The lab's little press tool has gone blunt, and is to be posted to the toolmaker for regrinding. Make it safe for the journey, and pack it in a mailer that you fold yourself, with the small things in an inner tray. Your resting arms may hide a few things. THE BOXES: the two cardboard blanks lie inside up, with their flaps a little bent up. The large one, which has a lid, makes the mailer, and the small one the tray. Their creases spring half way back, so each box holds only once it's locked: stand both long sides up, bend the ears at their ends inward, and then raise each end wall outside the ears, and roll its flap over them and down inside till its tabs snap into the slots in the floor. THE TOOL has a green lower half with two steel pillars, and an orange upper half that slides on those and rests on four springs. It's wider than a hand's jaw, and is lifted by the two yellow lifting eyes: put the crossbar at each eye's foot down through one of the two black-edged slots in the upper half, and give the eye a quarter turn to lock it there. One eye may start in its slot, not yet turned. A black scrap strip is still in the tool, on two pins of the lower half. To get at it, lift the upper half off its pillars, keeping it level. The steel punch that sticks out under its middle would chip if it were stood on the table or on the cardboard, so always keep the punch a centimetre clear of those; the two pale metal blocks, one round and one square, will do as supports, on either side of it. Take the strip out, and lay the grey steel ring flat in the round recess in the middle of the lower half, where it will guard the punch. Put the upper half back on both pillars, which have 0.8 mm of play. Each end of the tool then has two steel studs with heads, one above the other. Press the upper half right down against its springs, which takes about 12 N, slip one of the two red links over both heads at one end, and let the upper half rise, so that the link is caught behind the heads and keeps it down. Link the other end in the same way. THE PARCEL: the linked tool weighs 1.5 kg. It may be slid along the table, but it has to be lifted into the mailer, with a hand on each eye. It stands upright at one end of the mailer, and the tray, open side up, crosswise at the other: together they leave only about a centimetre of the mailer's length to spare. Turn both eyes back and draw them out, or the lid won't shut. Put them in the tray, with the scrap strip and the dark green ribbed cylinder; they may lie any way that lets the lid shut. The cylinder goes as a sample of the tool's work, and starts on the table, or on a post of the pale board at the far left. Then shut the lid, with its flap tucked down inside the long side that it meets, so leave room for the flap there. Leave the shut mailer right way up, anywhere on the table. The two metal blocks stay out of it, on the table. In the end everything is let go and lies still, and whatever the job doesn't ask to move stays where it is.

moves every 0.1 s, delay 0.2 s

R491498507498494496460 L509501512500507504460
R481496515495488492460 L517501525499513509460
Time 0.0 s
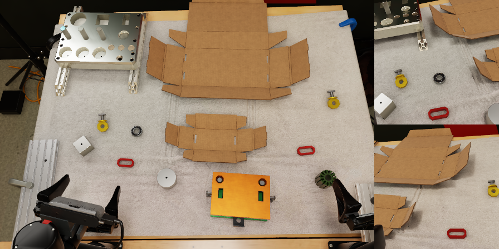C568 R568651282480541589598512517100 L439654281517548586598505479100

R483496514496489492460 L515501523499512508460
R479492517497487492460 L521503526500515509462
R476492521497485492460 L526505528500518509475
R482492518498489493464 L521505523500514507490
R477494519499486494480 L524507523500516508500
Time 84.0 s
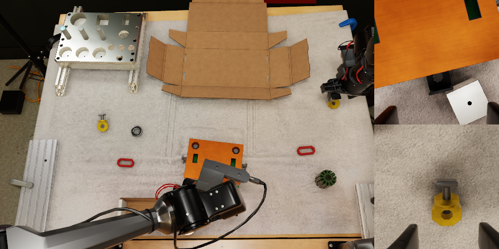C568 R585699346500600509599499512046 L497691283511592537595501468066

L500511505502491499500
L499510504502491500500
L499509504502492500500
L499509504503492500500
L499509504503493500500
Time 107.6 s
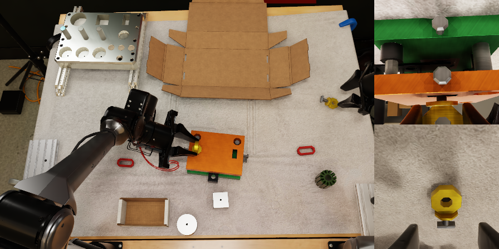C568 R587698347459591512470499405045 L490693310579561490513500599029

L500501502
L500501502
L500501502
L500501502
hold
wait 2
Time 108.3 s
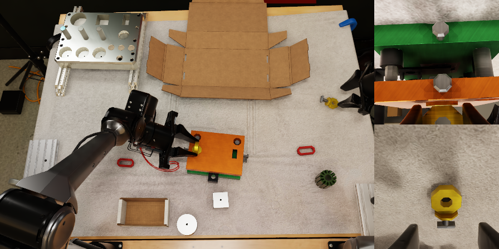C568 R587698347459591512470499405045 L490694310579561490513500599029

hold
hold
R497510501 L500500500500500500519
R494521502500502500500 L500500500500500500519
R492530503 L500500500500500500515
R492532504
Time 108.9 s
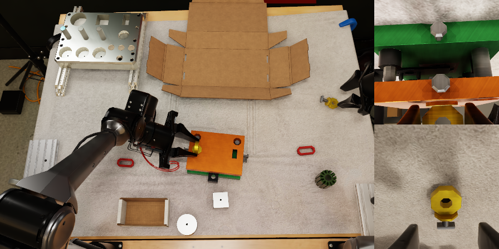C568 R587700346459591512469499405045 L490694310579561490513499599046

R492523504
R494512504 L496495500
R496504503 L493491501
R497501503 L491488501
R497501502 L492486502
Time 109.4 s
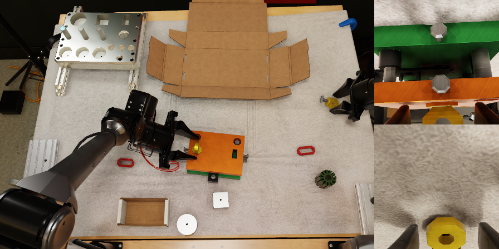C568 R585709347459591512467498405045 L489694310579561490513500599048

R497501502 L493484503
R497501502 L495484503
R497501501 L495484503
R498501501 L495484502
L496486502
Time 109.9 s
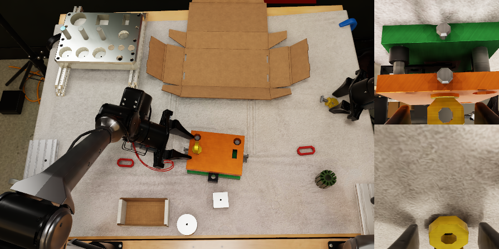C568 R585709347460591513468499405045 L486692310578562489513501599048

L498488502
L500490502
L500490502
L501490502
R500500500500500500462 L501490502
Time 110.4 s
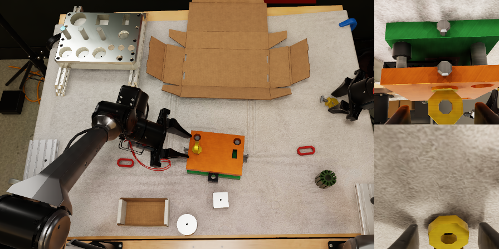C568 R585709347460591513468499405045 L485690310578562489513501599048

R500500500500500500462 L501492502
R500500500500500500477 L500496501
R500500500500500500480
R500500500500500500480
R500500500500500500480
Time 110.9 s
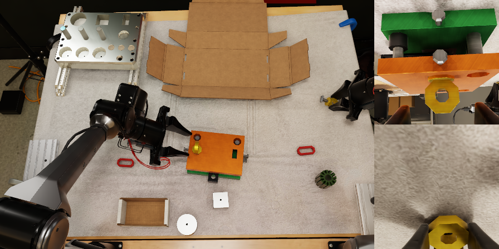C568 R585709347460591513468499405029 L485688311579561490513500599048

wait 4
R495485497503496500490 L500488500504501502487
R490471494506492500490 L500477500508503503487
R486470492511486501490 L500479500515505505492
R483474491514481502490 L500488500520506508500
R481483490515479503490 L501496499522507510500
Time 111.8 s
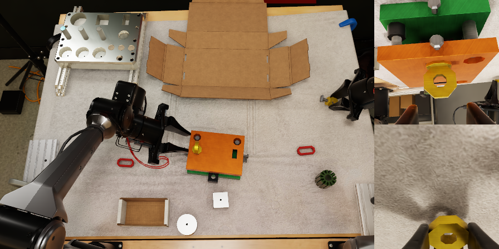C568 R583704346459590515473504404029 L485682311578562493515492599035

R480489490516479502490 L501501499522508510500
R480489492517479502490 L501502499522509511500
R480489493518479502490 L501502499522509511500
R480488493519479502490 L501502499522509511500
R480488493519479502490 L501502499522509512500
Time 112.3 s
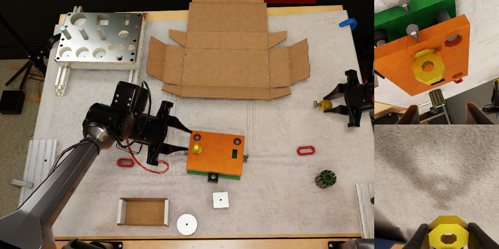C568 R576701342453586518497519402029 L485679311571571503527469591034

R480488493519479501490 L501503499522509512500
R480488493520479501490 L501503499521509513500
R480489493520479501490 L501503499521510513500
R480489493520480501490 L501503500521510514500
R480489493520480501490 L502503500521510514500
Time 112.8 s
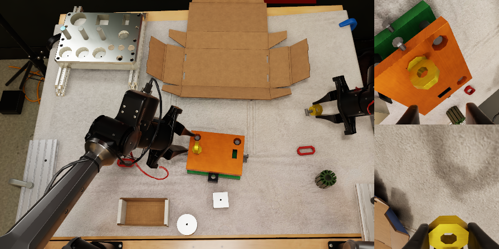C568 R568698337444580524525543413029 L486679310560579516547450572034

R480488493521480501490 L502503500520510514500
R480488493521480501490 L502503500520510515500
R480488492522481501490 L501502500519510515500
R480488492522481501490 L501502500519510516500
R480488492522481501490 L501502500519510516500
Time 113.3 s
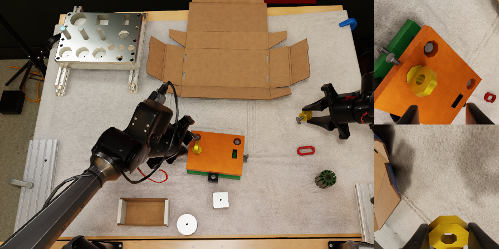C568 R561697333438574526542560432029 L487679309550582527565444552034

R480487493522481501490 L501503500518510517500
R480488492522482501490 L501503500518510517500
R480488492523482501490 L501503500517510518500
R480488492523482501490 L501503500517510518500
R481487492524482501490 L501503500517510518500
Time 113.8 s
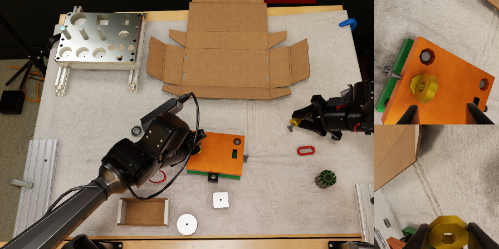C568 R553695329430566529555574462029 L488679308537584539583451527034

R481487492524483501490 L500503500516510519500
R480487491524483501490 L500504500516510519500
R480488491524483501490 L500505501515510520500
R480488491524483501490 L500507501514509521500
R480488491524484501490 L500508501513509522500
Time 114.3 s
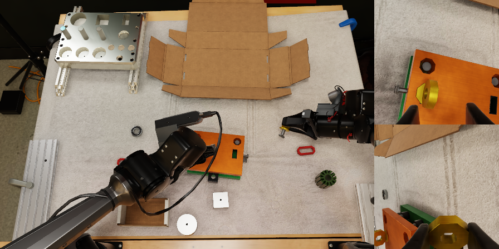C568 R546693325424557529559581496029 L488679307525582552595469504034

R480487491525484501490 L501513500512508520500
R480487491525484501490 L501518500511508519500
R481487491525485501490 L500516500508505513500
R481487491525485502490 L499511501505502507500
R481487491526485502490 L499506502503500503500
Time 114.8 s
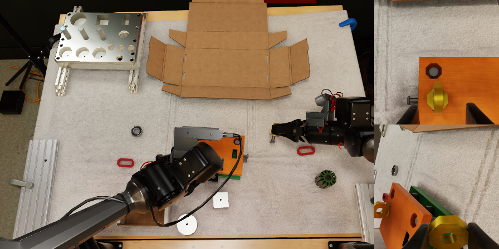C568 R538690321417548528555576535029 L489683306511578562599497486034

R481487491526485502490 L500503502
R481487490526486502490 L499504501
R480488490526486502490 L499504501
R480488490527486502490 L499504501
R481488490527486502490 L500502501
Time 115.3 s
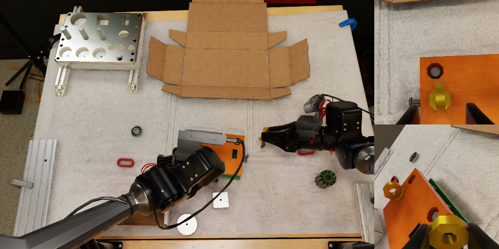C568 R531688317412539526546563562029 L489683306510577563599498486034

R481488490526487502490
R481490489525487502490
R481491489525488502490
R482492488525488503490
R482492488525488503490
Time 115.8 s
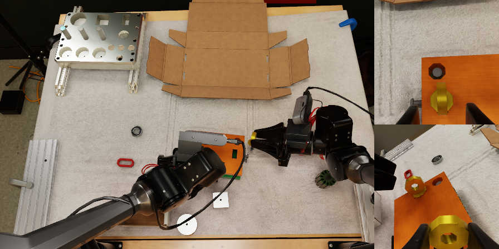C568 R523685313407530522533539586029 L489684307509577564599500486034

R483492489524489503490
R487494492519492502490
R490498494514494502490
R492501495510495501490
R493503495509496501490
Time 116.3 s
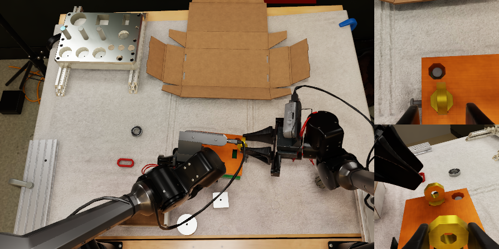C568 R517683309404521517520512597029 L489684307509577564599500486034

R494504495508496501490
R494504495508497501490
R494504496508497501490
R495502497507498501490
R497500499505499500490
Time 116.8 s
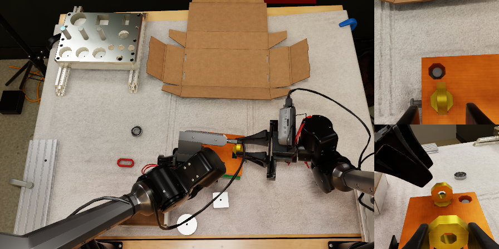C568 R514685308403519514515504599029 L489684307509577564599500486034

R499499500503500500490
hold
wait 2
R500500501
R499501502
R499501502
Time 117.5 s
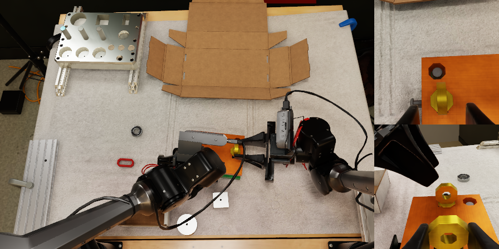C568 R513686307403518513514501599029 L489684307509577564599500486034

R500501502
R500504502
R500506502
R500506502
R500506501
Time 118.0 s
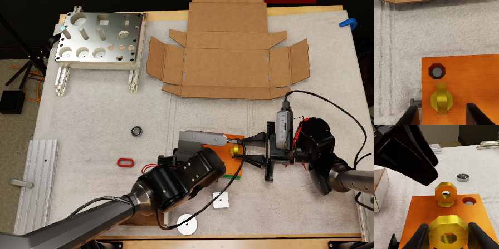C568 R513687307403518513514500599029 L489684307509577564599500486034

R500507501
R500506501
R500508501
R500510501
R500508501
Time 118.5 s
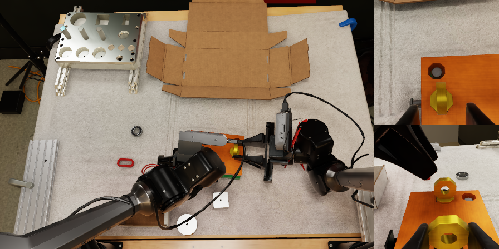C568 R513689307403518514514499599029 L489684307509577564599500486034

R500507501
R500507501
R500507501
R500504501
hold
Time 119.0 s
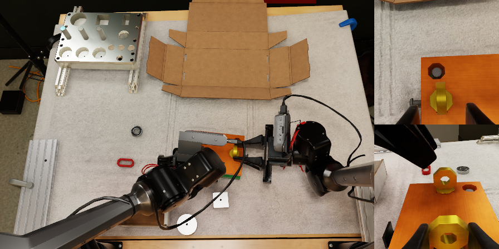C568 R513692307403518514514500599029 L489684307509577564599500486034

hold
hold
hold
R501501501499500499520 L501510505
R500501500499500499520 L502519511
R500501500500500499515 L502526516
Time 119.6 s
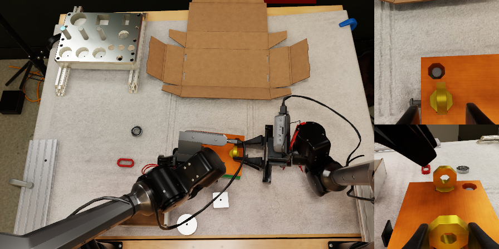C568 R513692307403518514514499599032 L489684307509577564599500486034

L500530517
R511493499498503498500 L499522511
R523487498496506496500 L499512505
R523488497492511493500 L499505501
R519494497489514491500 L498504499
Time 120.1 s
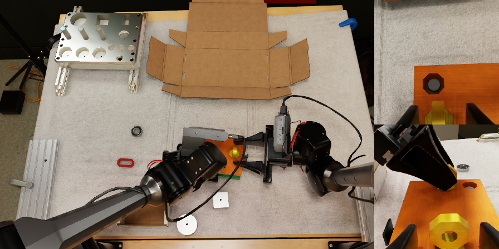C568 R515691307403520515516500599047 L490692313509576564599499487034

R513498497487517489487 L498504499
R512500498486518489487 L498503499
R511500498486519489493 L498503499499500501466
R510500497486520490500 L498502499499500501466
R510500496487520491500 L499502499499500501481
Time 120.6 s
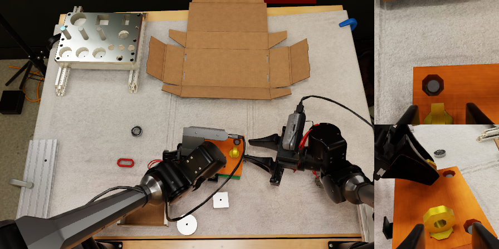C568 R521688307411535530535508593035 L490693312510576564599499486027

R510500496487521491500 L500501499500500500492
R511500496488521491500 L500501499500500500492
R511499497488521492500 L500501499500500500492
R511497498489522493500
R510495500491522493500
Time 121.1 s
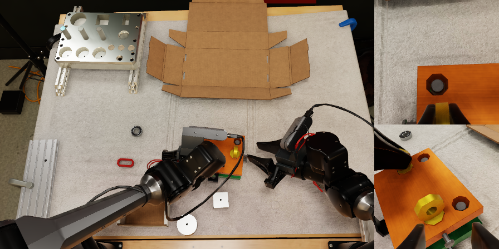C568 R525688306428553545561516578035 L490693313509576564599499487009

R510493501492523493500
R510493501493523493500
R510493500493524494500
R510493500494524495500
R511493500495524495500
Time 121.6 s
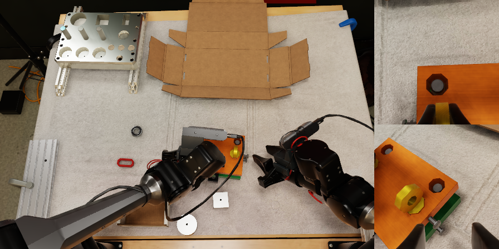C568 R529687305453568557584515552035 L490693313509576564599499487009

R511492500495524495500
R511492499496525495500
R511493499497525494500
R511495499497525494500
R511496499497524494500
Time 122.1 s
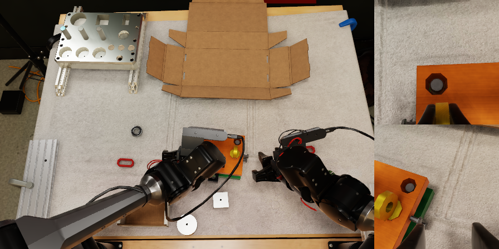C568 R533685304476574563596510525035 L490693312509576564599499487009

R509497499499517496500
R509497499499517496500
R509497499499519495500
R507496499500516496500
R505497500501510497500
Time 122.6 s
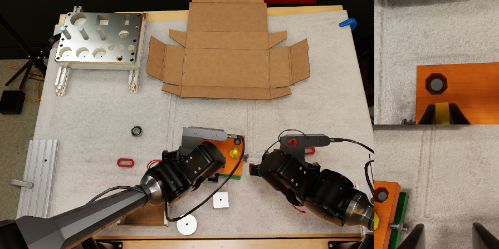C568 R537684303502577564600501495035 L490693312509576564599499487009

R503498500501504499500
hold
R500498501
hold
R500498501
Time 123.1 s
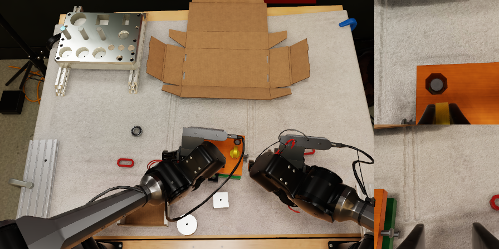C568 R538683303509577563599499487035 L490693312509576564599499487009

hold
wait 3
L500500500500508500492
L501500500500516500492
L501499500501523501492
L502498499501526501492
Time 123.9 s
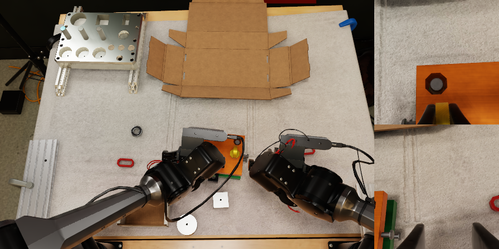C568 R538683303509576564599500487035 L490694312513576563598500481009

L501498499501527501492
L500498498501527501492
L501499498501527500492
L500499498501527500492
L500499498501526501492
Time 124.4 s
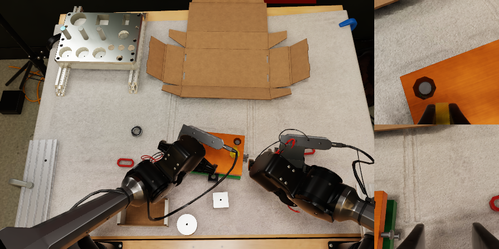C568 R538683303509577564599500487035 L491693312534576555586499449009

L500498498501526501492
L500499498501526501492
L500498498501527501492
L500499498500527501492
L500500499500527501492
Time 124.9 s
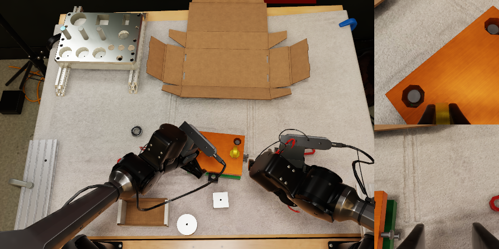C568 R538683303509577564599499487035 L491693312549576542565500424009

L500500499500526501492
L499499499500526501492
L499499499500526501492
L499500498500526501492
R485498500 L499500498500525501492
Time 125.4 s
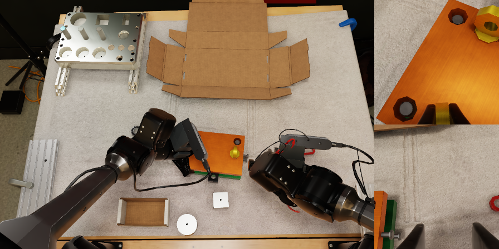C568 R538683303509577564599499487035 L492693311561576522534500406009

R470496500 L500500498500524500492
R471495500 L500499499500518500492
R471497500 L500499498500517500492
R472500499 L500499498499516500492
R472501499 L500499498499516500492
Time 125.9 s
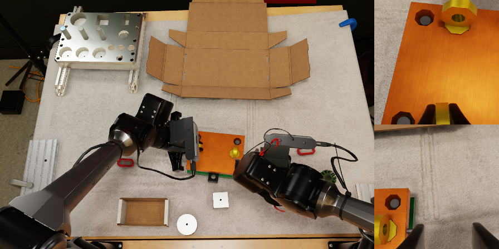C568 R530682303509577564599499487035 L492693311564577502503501400009

R482501499 L500499498499511500492
R486502500 L500499498499506500492
R487503500
R486503500
R488503500
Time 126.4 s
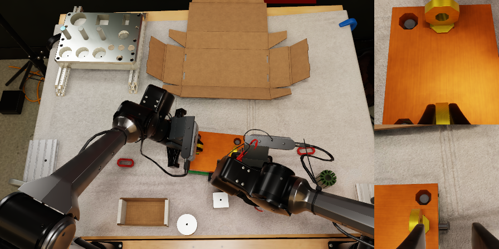C568 R520682303509576564599499487035 L492693311564577493488501401009

R490502500
R492502500
R492502500
R492501500
R494501500
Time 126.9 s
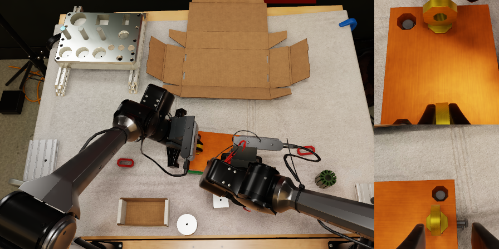C568 R515684303509576564599499487035 L492693310564577491487500401009

R497500500
hold
hold
hold
R500506503 L500499501
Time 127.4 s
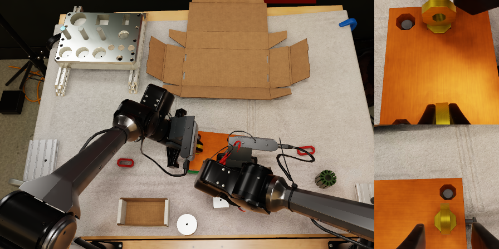C568 R513684303509576564599499487035 L492693310564577491487499401009

R501513507
R501517510
R502517511
R503516510
R503511506
R503510505
R503510505
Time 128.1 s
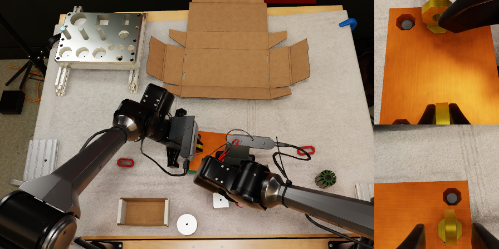C568 R513689306509576564599499487035 L492693310564577491487499401009

R503511505
R503512506
R503512505
R503509504
R503507502
